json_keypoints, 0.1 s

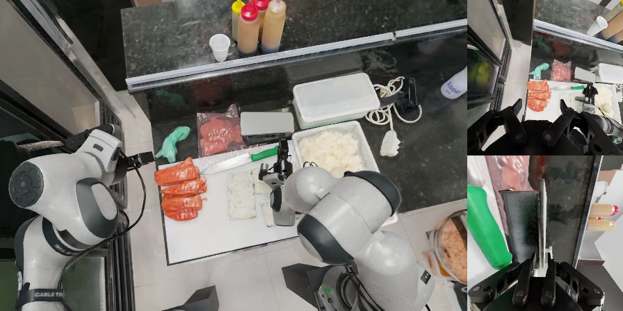R 592 -247 88, 96 -27 -5, 5 -1 100, 31. L 504 256 402, 34 -24 -91, 0 -97 25, 89. Camera 216 50 1144, 31 -8 -95, -24 -97 0
{"right": {"points": [476.5, -214.2, 94.2, 590.5, -246.9, 62.7, 593.0, -247.2, 113.5]}, "left": {"points": [463.3, 284.9, 511.1, 504.0, 203.4, 415.8, 504.1, 308.7, 388.1]}}

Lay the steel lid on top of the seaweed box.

{"right": {"points": [443.9, -205.9, 140.7, 555.4, -239.3, 97.2, 561.5, -240.4, 161.6]}, "left": {"points": [463.2, 285.1, 510.9, 503.8, 203.7, 415.6, 504.0, 308.9, 387.9]}}
